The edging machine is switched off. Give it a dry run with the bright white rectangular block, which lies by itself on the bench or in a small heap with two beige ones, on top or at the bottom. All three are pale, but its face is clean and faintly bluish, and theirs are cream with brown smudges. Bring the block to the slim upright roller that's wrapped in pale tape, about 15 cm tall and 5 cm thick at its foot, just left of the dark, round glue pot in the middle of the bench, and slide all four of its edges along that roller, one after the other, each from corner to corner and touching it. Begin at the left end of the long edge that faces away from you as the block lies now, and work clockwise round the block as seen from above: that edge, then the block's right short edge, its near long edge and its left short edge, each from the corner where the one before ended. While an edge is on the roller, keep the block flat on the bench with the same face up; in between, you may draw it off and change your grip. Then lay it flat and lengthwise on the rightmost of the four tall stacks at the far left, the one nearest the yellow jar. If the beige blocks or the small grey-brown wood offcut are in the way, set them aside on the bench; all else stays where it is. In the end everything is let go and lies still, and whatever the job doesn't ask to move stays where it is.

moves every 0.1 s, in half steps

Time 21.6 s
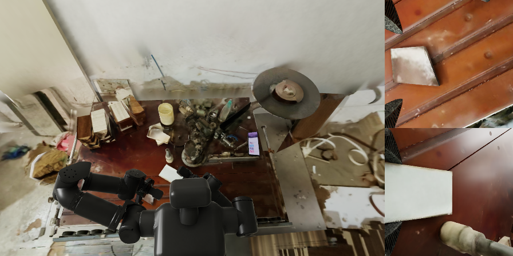C558 R471836364439571535550501586087e566801291 L432828333499600500456500410095e375705313

R502502500500500500509
R502502500500500500506
hold
hold
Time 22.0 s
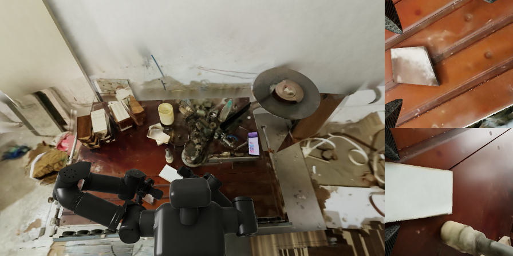C558 R472836364439571535550501586095e567801291 L432828333499600500456500410095e375705313

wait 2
R504488497
R509474494
R522454488
R536444484
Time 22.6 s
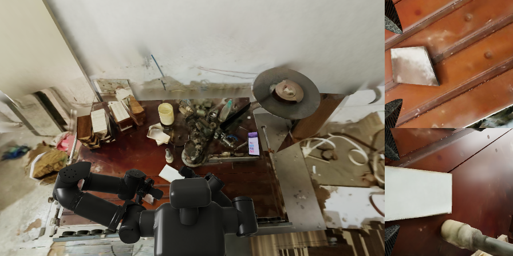C558 R475830361439571535550501586095e568801291 L432828333499600500456500410095e375705313

R523462490
R506486499
R500500500
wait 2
R527486502500504500500
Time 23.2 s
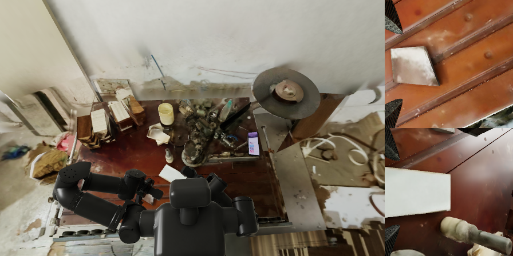C558 R478827360439571536551501586095e570800291 L432828333499600500456500410095e375705313

R554472506500508502500
R566466508502512502500
R543482503502508500500
R543484503500506502500
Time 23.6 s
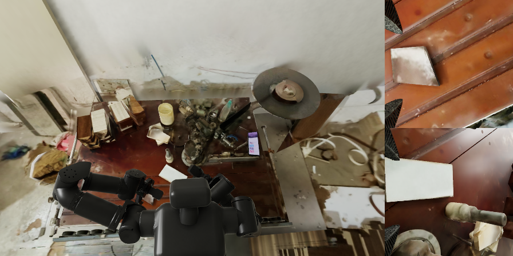C558 R488821362440570540556501583095e574799287 L432828333499600500456500410095e375705313

R559478505500508502500
R570474509502512502500 Le507490509
R545486503502506502500 Le509488509
R547488503500506502500 L523498515
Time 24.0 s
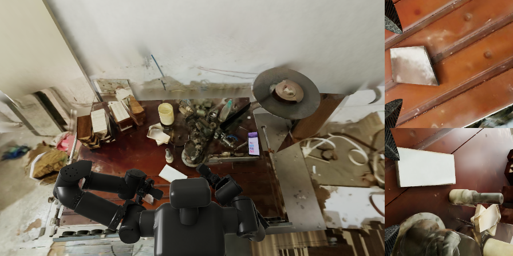C558 R498817363441568544560501580095e579797282 L432828334499600500456500410095e377705315

R561484503500508502500 L549500529500502500500
R572480507502512502500 L566502534
R547490503500508500500 L544502519
R547492503500508500500 L546502521500504498500
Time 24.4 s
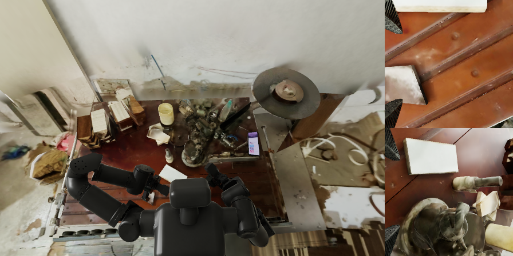C558 R510814364443567548565501576095e583795275 L442828339499600500455499411095e382709326

R559488505502508502500 L553502526500504500500e550506561
R574488507502510502500 L564500536e559506566
R549496502500508500500 L540500522
R549496502500508500500 L542502524500504500500
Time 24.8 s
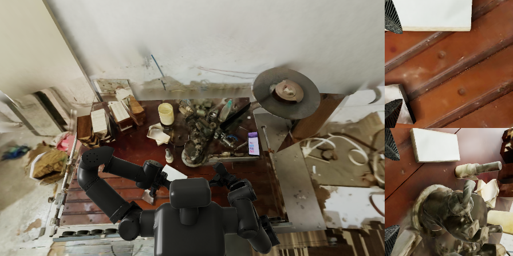C558 R521812365445566551568500573095e586792268 L451828344499600500453500412095e391710336

R561492505502508502500 L553504526
R576492506502512502500 L564502534502504500500
R549500500498508500500 L540502522
R549502502498508500500 L540502522
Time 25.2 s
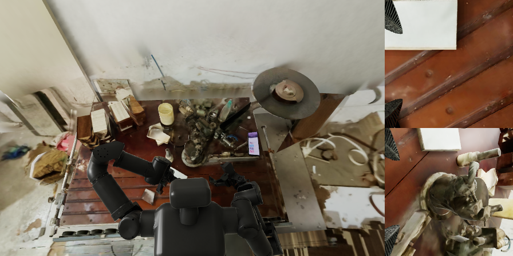C558 R532810366447564555572500570095e586790260 L461829349498600501452500412095e400712343

R562498507502510502500e484492460 L551502526498502498500
R572500507502512502500e479492457 L560502531500504498500
R551504502498510502500 L540502522
R543502503498508502500 L531502515
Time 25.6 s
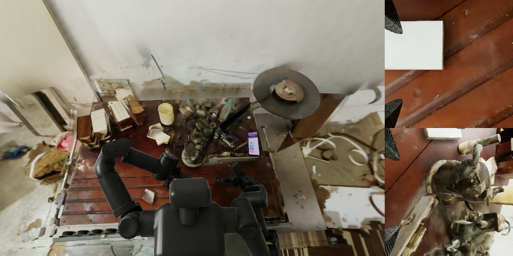C558 R543809368449563559576500565095e584788255 L470829354499600501450500413095e408714348

R537500504500506502500 L529502516498502500500
R537502504502506500500 L529502516
R529502502500504502500 L525502514
R524502500498504502500 L520500509
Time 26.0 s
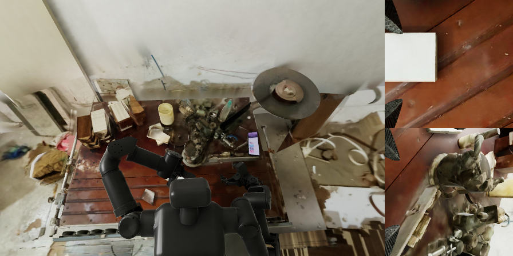C558 R549809368450562560577500563095e583788252 L475829357499600500450500414095e412715350

R520500501 L517500505
R516500501500504500500 L513500506
R512502502 L509500505500502500500
R510502500e507492491 L509500505
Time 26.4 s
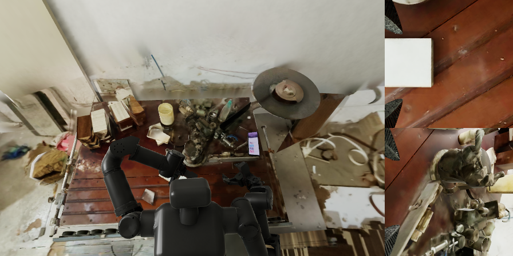C558 R552809369451562561579501562095e583788252 L478829358499600500449499414095e415715351

R512500500e509490491 L509500505
R516502501500502500500 L509500505
R512502502 L509500505
R506502499 L505500503
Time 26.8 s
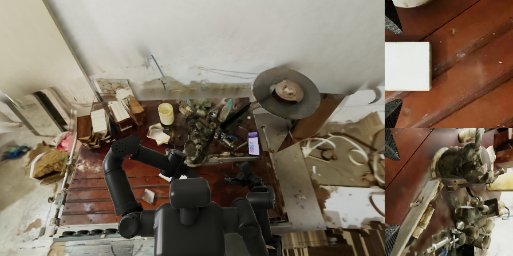C558 R554809369451562562579501561095e584787252 L479829359499600500449500414095e416715351

hold
hold
hold
L498518500
L496536499
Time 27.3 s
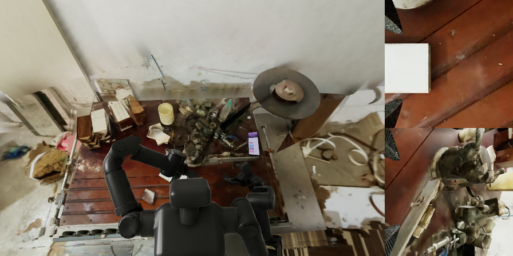C558 R555809369451562562579501561095e584787251 L480831360499600501449500414095e416716351

L493538495
L495528495
L498522498
L498524498
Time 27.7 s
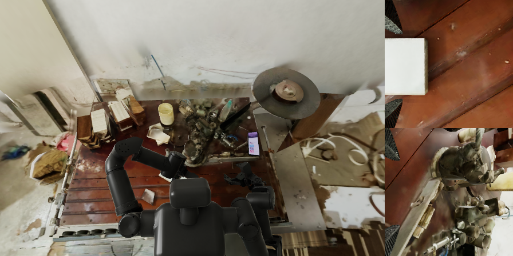C558 R555809369451562562579501561095e584787251 L479837359499600500449500414095e417720352

L498516500
L498506498
L498502500500500500481
L498500500500500500481
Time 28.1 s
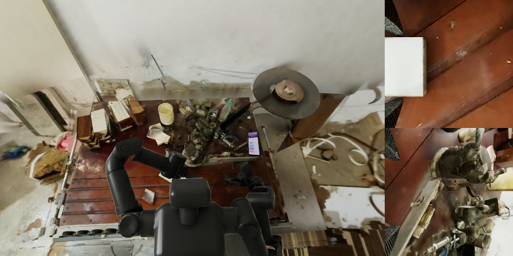C558 R555809369451562562579501561095e584787251 L479838359499600500449500414088e417721352

L498500500500500502484
L498502500500498502493
L498502500500498500493
L498500500500500500493
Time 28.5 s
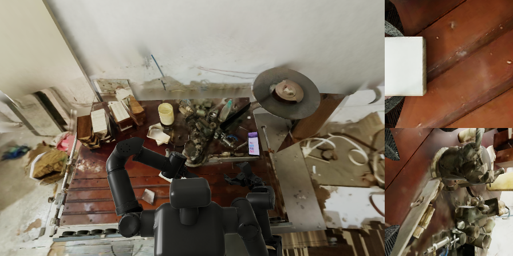C558 R555809369451562562579501561095e584787251 L479838359499600500449499414084e418721353

L498500498500500500480
L498498500
L505498507
L512498512
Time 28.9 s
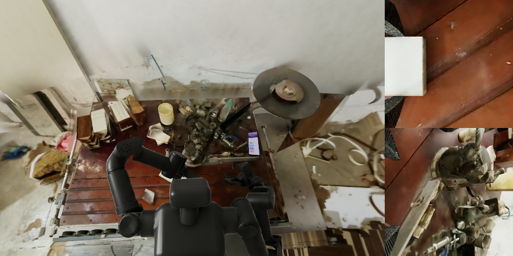C558 R555809369451562562579501561095e584787251 L480838360498600500449499414084e418721353

L515498516
L510498511
L507500509
L507500509
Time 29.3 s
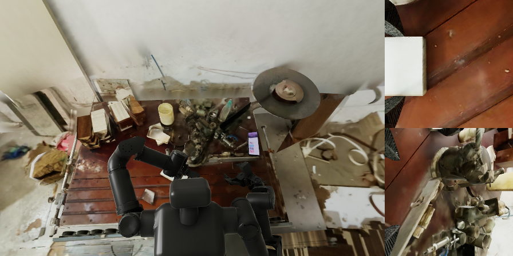C558 R555809369451562562579501561095e584787251 L481838362498600500449499414084e420721353

L508500511
L506500511
L506502511e498512500
L506502511e496514501
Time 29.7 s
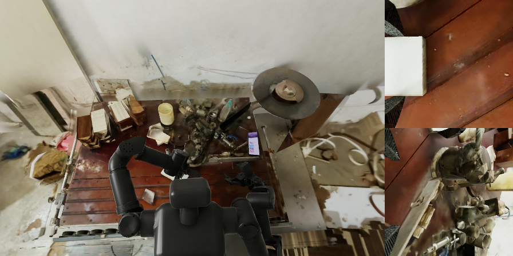C558 R555809369451562562579501561095e584787251 L482838363498600499449498414084e420722354

L506502509
L503500508
L503500508
L501500508
L501500508
L501500508
L501500508
L501500508
L496498511
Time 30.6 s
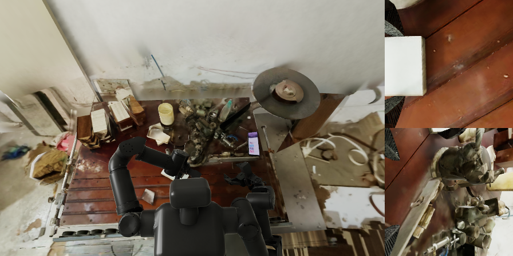C558 R555809369451562562579501561095e584787251 L483838363498600499449498414084e420723353

L492496513
L475498522
L461498533
L452498540
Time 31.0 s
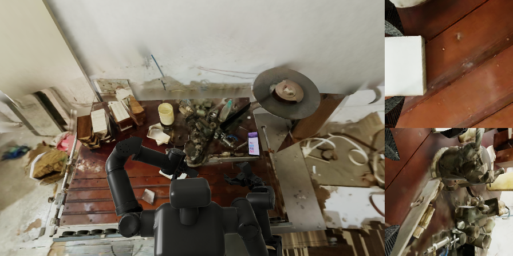C558 R555809369451562562579501561095e584787251 L478838365499600498448498414084e416721352

L454496540
L453496538
L453496538
L453498536
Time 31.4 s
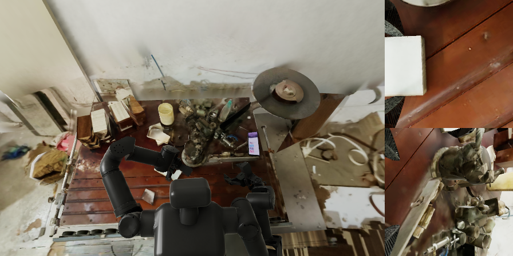C558 R555809369451562562579501561095e584787251 L470838370499600498448498414084e410719350

L455496533
L470496525504500499514
L486496516504500499511
L497496509502500500509
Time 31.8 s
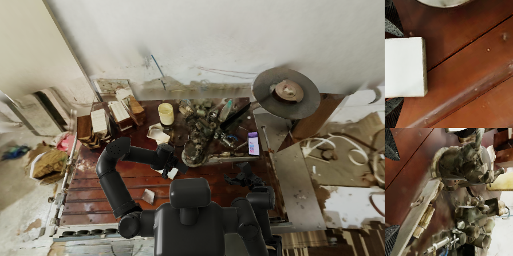C558 R555809369451562562579501561095e584787251 L465838374499600500448500415091e407718348

L499498504500498502505
hold
hold
hold
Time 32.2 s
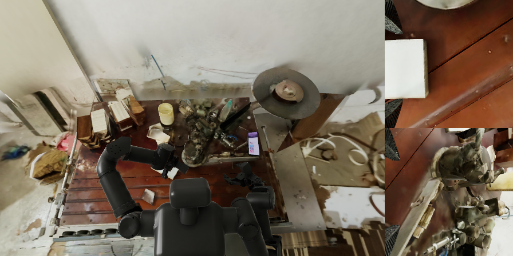C558 R555809369451562562579501561095e584787251 L465838374498600500449499414094e407717348

hold
L497478496
L497456494
L477460481
L456476464
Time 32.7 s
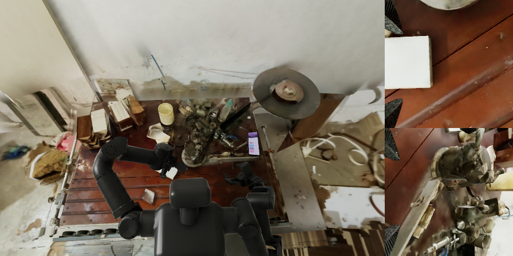C558 R555809369451562562579501561095e584787251 L462832371498600500449499414094e403713345

L449488459
L446492490499500496500
L436496518499498494500
L431498525
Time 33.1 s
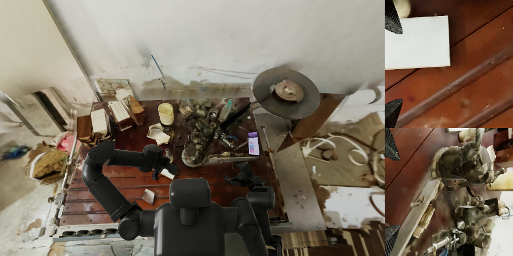C558 R555809369451562562579501561095e584787251 L451831370501600499449500414094e393711338

L436500532498496498500
L441500538497496496500
L443500539
L467500521
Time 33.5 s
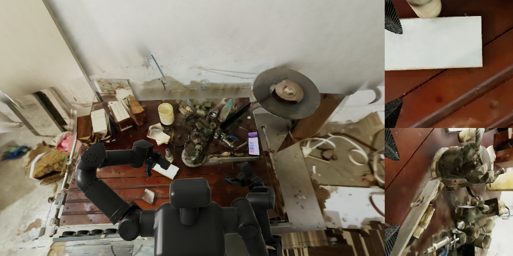C558 R555809369451562562579501561095e584787251 L441831376503600498450499413094e388711333

L492504524
L503504530
L507506529
L505506521
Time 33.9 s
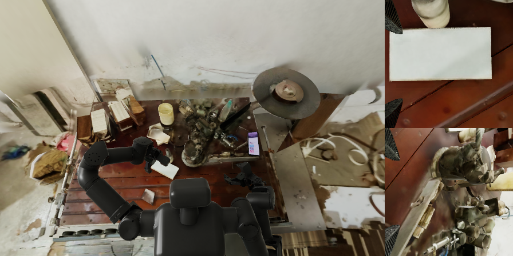C558 R555809369451562562579501561095e584787251 L441831382503600498450500413094e390712335

L504504515
L504504514
L504504512
L504502510
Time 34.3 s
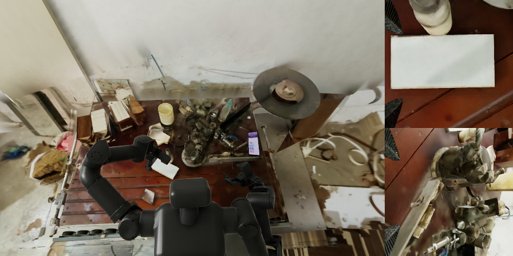C558 R555809369451562562579501561095e584787251 L441832384502600498451500413094e391713337

L504502510
L504502510
L503504508
L503502504
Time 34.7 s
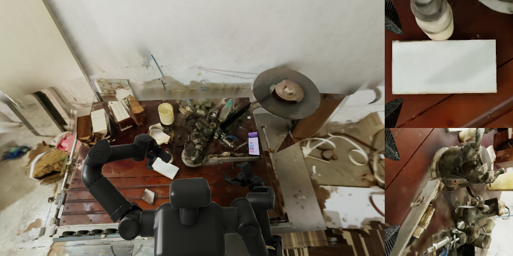C558 R555809369451562562579501561095e584787251 L442832387502600498451500413094e392713338

hold
hold
hold
L501508494500498498500
L503514491500496498500
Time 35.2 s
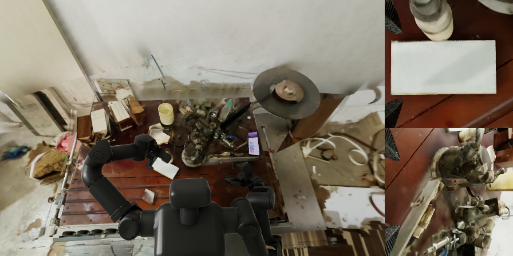C558 R555809369451562562579501561095e584787251 L442833386503600498451500413094e392714338

L503520491
L503522495
L502522498
L500522500
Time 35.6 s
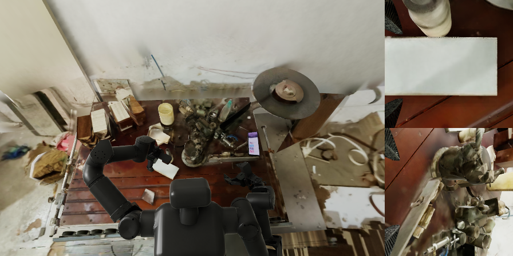C558 R555809369451562562579501561095e584787251 L442837385503600498452500412094e393716339

L500514502
L501506504
L501502504500500500485
L500500502500500500485
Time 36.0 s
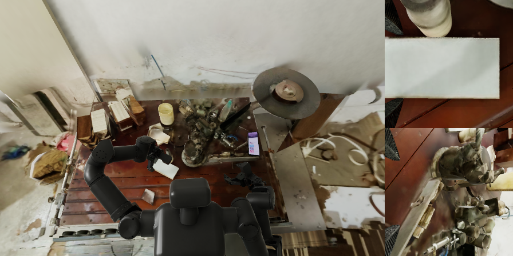C558 R555809369451562562579501561095e584787251 L442838386503600498452500412090e394717340

L500500500500500500487
L500500500500500500492
L500498500500500500492
L500498500500500500492
L503498504
L503498506
L497498509
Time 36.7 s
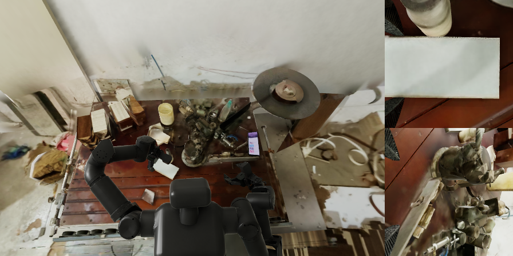C558 R555809369451562562579501561095e584787251 L442838386503600497452499412088e394717340

L490496512
L471496523
L454498531
L449498536
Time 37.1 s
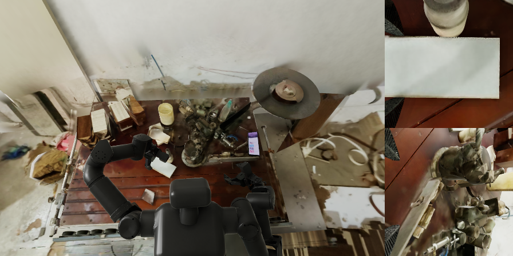C558 R555809369451562562579501561095e584787251 L437838389503600496451498413088e392718339

L449498534
L449498534
L449498534
L449498534
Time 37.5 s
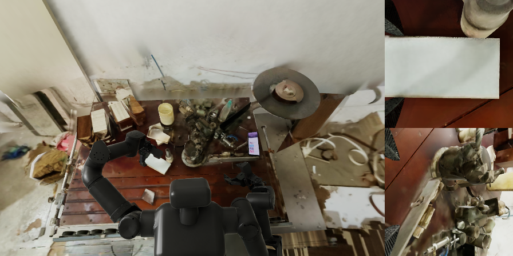C558 R555809369451562562579501561095e584787251 L428838395503600496451499413088e390719337

L448500532
L459500494502482500490
L471498458502468500490
L489496445502466500490
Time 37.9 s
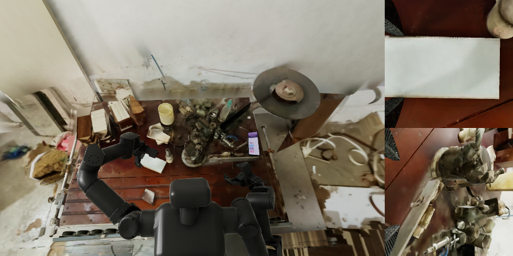C558 R555809369451562562579501561095e584787251 L420838392503600498466499406088e386719333

L498496450500466500490
L502496451500466500490
L503496453502466500490
L507496454502466498490
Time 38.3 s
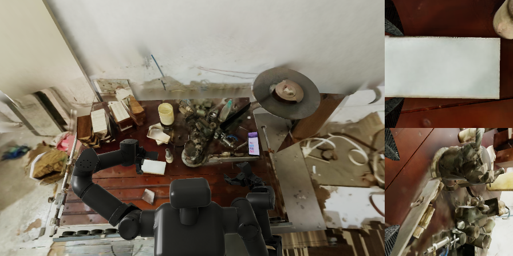C558 R555809369451562562579501561095e584787251 L420838382503600499492499400088e381718327

L512496458500466498490
L516496459500466500490
L520496458502466500490
L522498458500468498490
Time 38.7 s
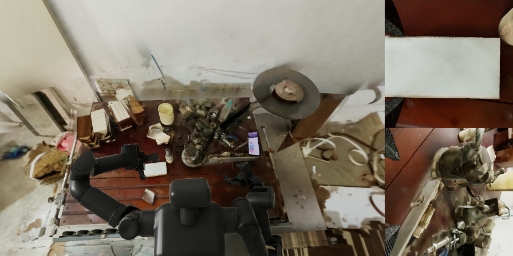C558 R555809369451562562579501561095e584787251 L422838373503600500518500402088e379720325

L524498460500468498490
L527498465502466500490
L527498467500470500490
L517498481500482498490
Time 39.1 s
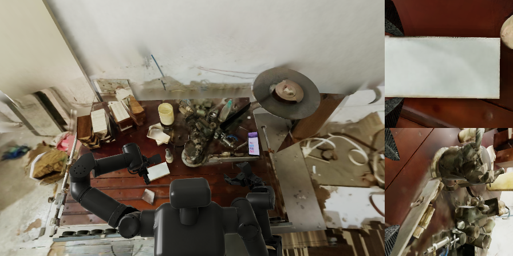C558 R555809369451562562579501561095e584787251 L426838366504600501540499408088e378724324

L515500490502484500490
L515500490502480500490
L517502489500484500490
L511500494500488500490
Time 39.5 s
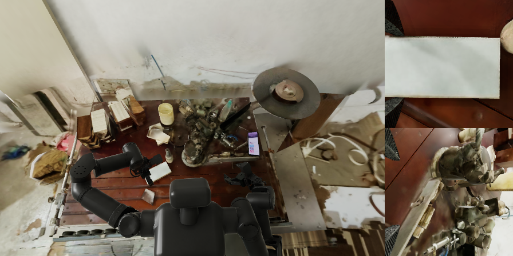C558 R555809369451562562579501561095e584787251 L429838363504600501551499414088e378726325

L508500497500492500490
L507498505
L507498507
L509498509
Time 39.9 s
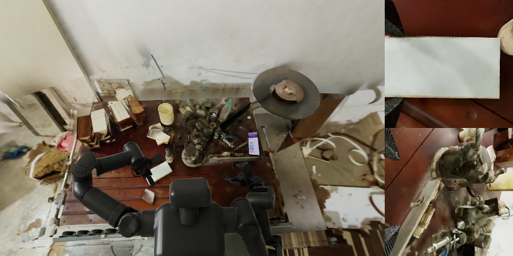C558 R555809369451562562579501561095e584787251 L431838363504600501553499415088e379726326

L509498507
L507498507
L505498507
L505496507
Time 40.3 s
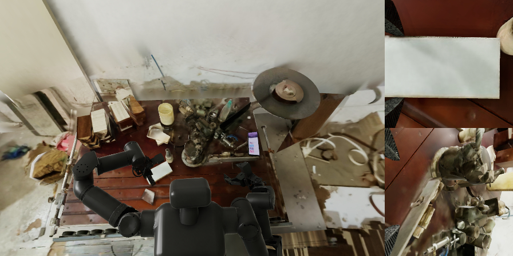C558 R555809369451562562579501561095e584787251 L431838363503600501553499415088e380726327

L505496507
L505496507
L505496507
L505496507
L505496505
L505498505
L502496512
L499496516
L487496534
L477496550
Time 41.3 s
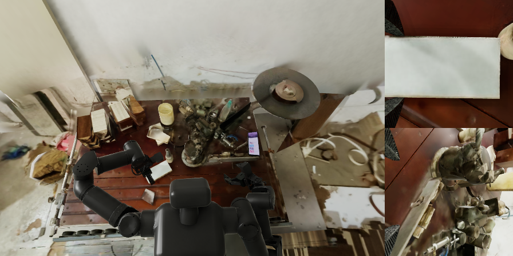C558 R555809369451562562579501561095e584787251 L429838366503600500553498415088e380726327

L472496557
L476496554
L476496554
L474496555
